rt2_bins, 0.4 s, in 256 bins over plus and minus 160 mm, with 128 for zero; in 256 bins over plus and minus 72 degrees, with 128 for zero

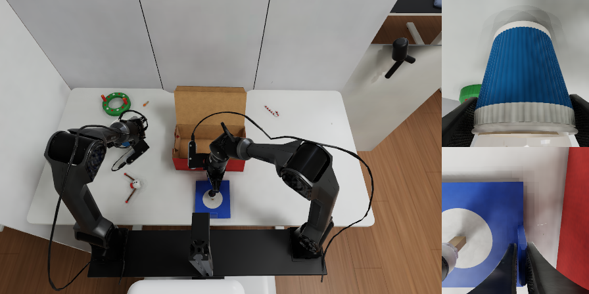R 210 -8 66, -1 15 -99, 100 1 -1, 6. L 381 321 82, 45 45 -77, -71 70 0, 73. Camera -143 -25 933, 48 -2 -88, -1 -100 1

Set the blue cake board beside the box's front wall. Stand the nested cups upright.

0 128 128 128 128 128 128 255 128 128 127 128 128 128 85
